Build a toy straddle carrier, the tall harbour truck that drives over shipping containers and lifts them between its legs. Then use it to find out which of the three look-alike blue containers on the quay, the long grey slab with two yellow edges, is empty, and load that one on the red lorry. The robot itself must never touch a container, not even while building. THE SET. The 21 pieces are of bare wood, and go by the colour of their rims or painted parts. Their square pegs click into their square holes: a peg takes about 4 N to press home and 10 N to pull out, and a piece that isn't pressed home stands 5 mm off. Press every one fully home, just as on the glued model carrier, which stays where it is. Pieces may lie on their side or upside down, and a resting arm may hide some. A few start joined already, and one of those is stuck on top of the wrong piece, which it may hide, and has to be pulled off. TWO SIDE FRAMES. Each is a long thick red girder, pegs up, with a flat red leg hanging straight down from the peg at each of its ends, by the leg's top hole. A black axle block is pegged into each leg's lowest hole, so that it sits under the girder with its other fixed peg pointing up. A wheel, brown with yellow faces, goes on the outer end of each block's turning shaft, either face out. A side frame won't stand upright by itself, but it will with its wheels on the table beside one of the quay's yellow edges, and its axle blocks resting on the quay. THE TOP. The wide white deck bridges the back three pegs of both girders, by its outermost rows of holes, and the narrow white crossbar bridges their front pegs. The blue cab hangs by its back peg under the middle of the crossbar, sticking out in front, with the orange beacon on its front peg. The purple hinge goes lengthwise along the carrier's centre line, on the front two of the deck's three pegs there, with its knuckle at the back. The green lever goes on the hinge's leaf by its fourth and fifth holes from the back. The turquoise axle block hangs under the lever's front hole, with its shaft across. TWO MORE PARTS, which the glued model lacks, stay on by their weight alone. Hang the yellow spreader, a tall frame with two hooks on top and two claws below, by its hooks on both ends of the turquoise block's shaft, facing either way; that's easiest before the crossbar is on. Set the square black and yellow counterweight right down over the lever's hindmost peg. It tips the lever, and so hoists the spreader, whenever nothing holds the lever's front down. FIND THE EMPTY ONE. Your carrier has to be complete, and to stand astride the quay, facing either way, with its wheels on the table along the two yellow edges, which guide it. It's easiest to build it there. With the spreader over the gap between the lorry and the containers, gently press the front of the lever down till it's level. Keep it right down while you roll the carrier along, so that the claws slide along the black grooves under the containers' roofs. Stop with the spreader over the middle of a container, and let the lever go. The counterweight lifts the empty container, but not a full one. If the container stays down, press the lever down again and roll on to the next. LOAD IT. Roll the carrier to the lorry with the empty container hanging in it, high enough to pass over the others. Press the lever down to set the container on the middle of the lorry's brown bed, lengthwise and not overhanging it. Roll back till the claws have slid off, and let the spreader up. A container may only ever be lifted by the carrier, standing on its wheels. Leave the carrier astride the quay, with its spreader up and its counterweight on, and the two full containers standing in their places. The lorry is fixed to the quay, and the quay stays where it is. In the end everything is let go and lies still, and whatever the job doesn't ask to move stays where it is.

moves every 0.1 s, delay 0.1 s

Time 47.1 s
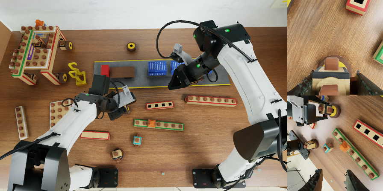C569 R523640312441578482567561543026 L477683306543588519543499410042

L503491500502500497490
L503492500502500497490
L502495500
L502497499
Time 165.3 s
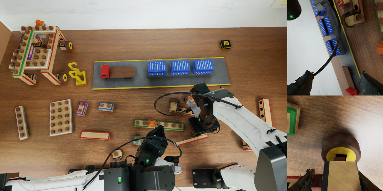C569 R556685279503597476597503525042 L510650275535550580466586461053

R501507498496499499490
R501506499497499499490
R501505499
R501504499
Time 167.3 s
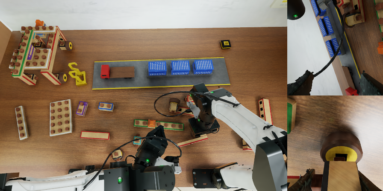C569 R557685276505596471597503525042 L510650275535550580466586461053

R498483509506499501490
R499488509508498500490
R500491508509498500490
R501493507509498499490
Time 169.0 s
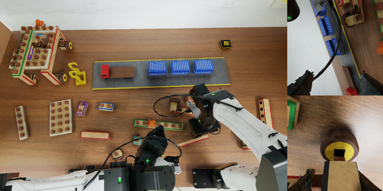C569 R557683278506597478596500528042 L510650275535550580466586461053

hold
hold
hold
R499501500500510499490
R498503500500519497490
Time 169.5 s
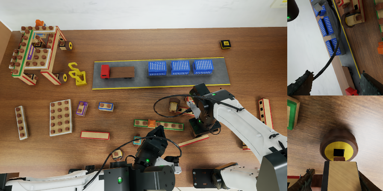C569 R557683278506597479596500528042 L510650275535550580466586461053

R498504500499517498490
R498505499498512498490
R499506499497506499490
R499507499496503499490
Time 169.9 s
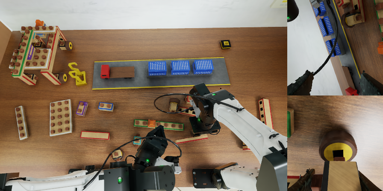C569 R557683279506598479599497514042 L510650275535550580466586461053

R499507498496502499490
R499507499496501500490
R499506499497501500490
R499506499497501500490
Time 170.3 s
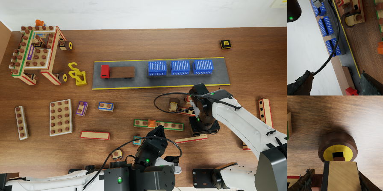C569 R557684279507597478599496513042 L510650275535550580466586461053

R499506498497501500490
R500506498496501500490
R500506498496501500490
R499506498496500500490
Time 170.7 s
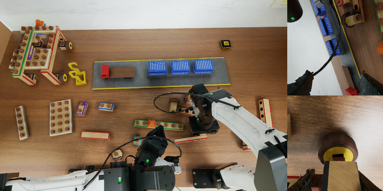C569 R557685279507597477599496513042 L510650275535550580466586461053

R499506498497500500490
R499507499497501500490
R500506498496501500490
R500505497496501500490
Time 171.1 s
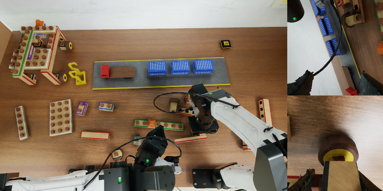C569 R556686279507597477599496513042 L510650275535550580466586461053

R500504497497501500490
R500504498497501500490
R500504498497500500490
R500504498497500500490
R499504498497500500490
R499504498
R500504498
R500504498
R500504498
R499504498
R500504498
R500504498
R500504498
R500496498498500500490
R501488498499500500490
R500483500
R498479504
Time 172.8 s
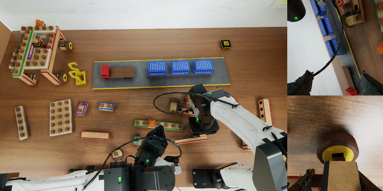C569 R557685277508596473599496513042 L510650275535550580466586461053

R497483510505501503490
R497488511507501505490
R497492508506502506490
R497494506505502507490
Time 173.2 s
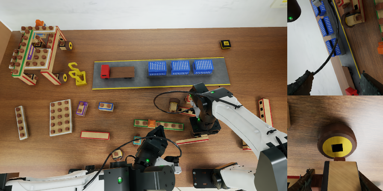C569 R557682277506597475599497512042 L510650275535550580466586461053

R498498504503501506490
R498501502502500504490
R499502501501499503490
R499503501
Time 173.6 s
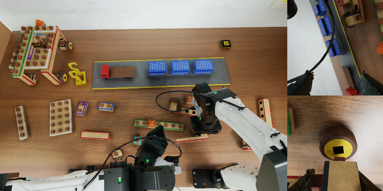C569 R557682278503597477599499510042 L510650275535550580466586461053

hold
hold
hold
hold
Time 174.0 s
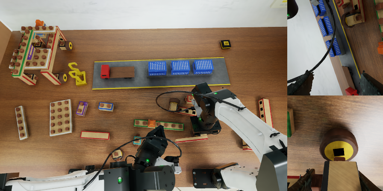C569 R557683278503597477599500510042 L510650275535550580466586461053

hold
hold
hold
hold
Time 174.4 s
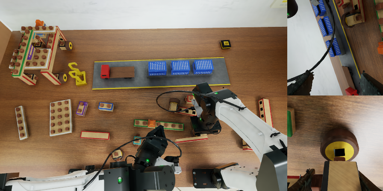C569 R556683278502597477599501511042 L510650275535550580466586461053

hold
R501500499500491502490
R502502499499481503490
R502503499498483502490
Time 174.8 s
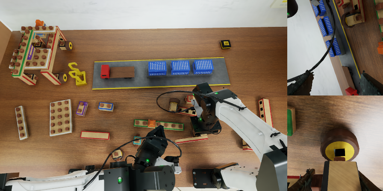C569 R557683278501597477599502515042 L510650275535550580466586461053

R502504500498488501490
R502505500498494500490
R501506500498497499490
R502505500498498498490
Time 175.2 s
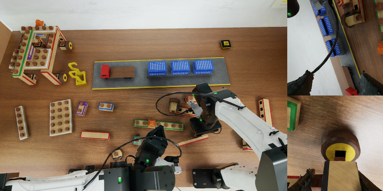C569 R557684278502597476596505526042 L510650275535550580466586461053

R502505499497499498490
R502504499498499498490
R501504500
R501504500
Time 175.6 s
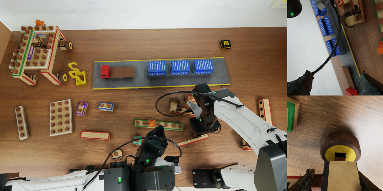C569 R557685278502597475596505527042 L510650275535550580466586461053

R502504499498499498490
R502504498497499498490
R502504499497499498490
R501504500
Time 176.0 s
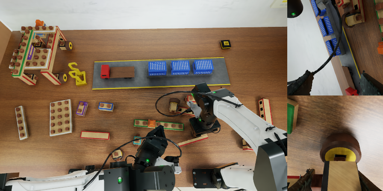C569 R557685278502597474596505527042 L510650275535550580466586461053

R501504500
R501504500
R501504500
R501503499
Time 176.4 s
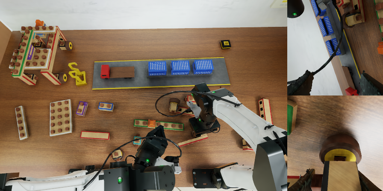C569 R557686278502597474596505527042 L510650275535550580466586461053

R501503499
R501502499
hold
hold
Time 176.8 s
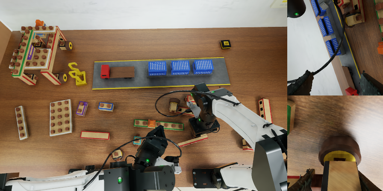C569 R557687278503596473596505527042 L510650275535550580466586461053

hold
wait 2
R500505500500500498490
R499510499501499496490
R500510497500499497490
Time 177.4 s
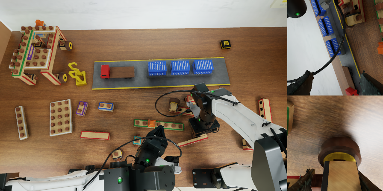C569 R557687278504596473596504528042 L510650275535550580466586461053

R500509496
R501507496
R501507495498501498490
R501507495
R501507495
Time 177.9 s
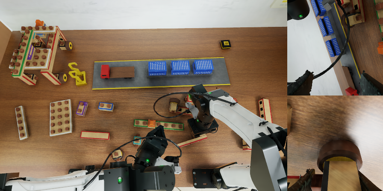C569 R557688278505596474596502529042 L510650275535550580466586461053

R501507495
R501507495
R501505496
R500503497499500499490
R500502498
R500500499
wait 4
R499484504502502501490 L501503503499496495500
R497466509503504502490 L502506506497492490500
R495463516501513504490 L502507509496488484500
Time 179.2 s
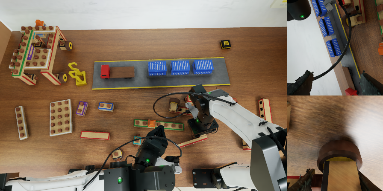C569 R557687277507596471596502529042 L511649275536549580470587461053

R492467525502521505490 L500510511495485480500
R493476524498528505490 L499509513494483475500
R491481521495530506490 L499509514493481471500
R490483521494532506490 L499509515492480468500
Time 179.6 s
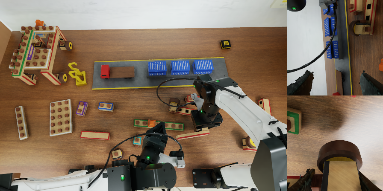C569 R557677284498595468600505508042 L514649278537542583502589454053

R490483521494532506490 L499510516492479466500
R489483522494531507490 L498510516491479465500
R488484522494530507490 L498511516491480464500
R487484521494530507490 L498510516491480463500
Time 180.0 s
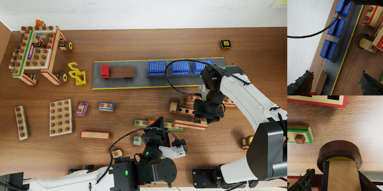C569 R555674290485592464597508479042 L516649283536535587544576452053

R486484521494529508490 L498511516491481463500
R485483521494529509490 L498511516492482463500
R484483522495528510490 L497511516492482462500
R481483523496527512490 L497512515492483463500
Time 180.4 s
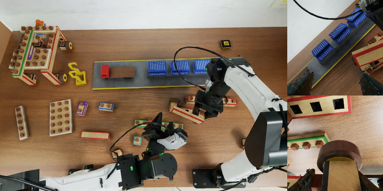C569 R552671295472589465590511457042 L518649287534527590575550457053

R479482525497527513490 L497512515492484462500
R476481523498526515490 L497512515493485461500
R474479522500525517490 L497512516493485461500
R470479522501523520490 L499510516493486461500
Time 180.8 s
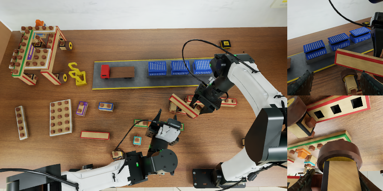C569 R547668300455584470576518437042 L520649291530518593594509468053

R467478522502521522490 L502506516494487460500
R468477518502518522490 L503504516495488461500
R470477514501515522490 L503504516495489463500
R473479511499512520490 L503502516496491465500
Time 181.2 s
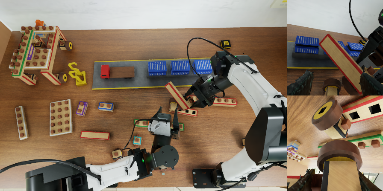C569 R540667308438576483559532426042 L522651296525512596593469480053

R475482510498510519490 L503501515497492466500
R482484506498507514490 L504502515498493470500
R487487501497505510490 L504503515498493473500
R491489499498503507490 L505503517498495477500
